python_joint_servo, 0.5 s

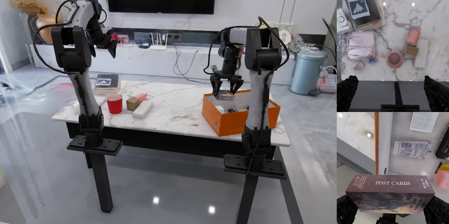R joints 20 102 94 -91 -9 -14, 261 -186 167, -21 10 -97, 51 -84 -19, 82. L joints 12 78 99 -85 5 11, 273 357 305, 43 1 -90, 1 -100 -1, 94. Camera -706 -149 602, 85 18 -49, 21 -98 0
right.servo_j([0.347, 1.784, 1.638, -1.587, -0.155, -0.237])
right.gripper.move(0.082)
left.servo_j([0.216, 1.362, 1.720, -1.486, 0.093, 0.188])
left.gripper.move(0.094)

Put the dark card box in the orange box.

right.servo_j([0.241, 1.806, 1.389, -1.445, -0.163, -0.265])
right.gripper.move(0.061)
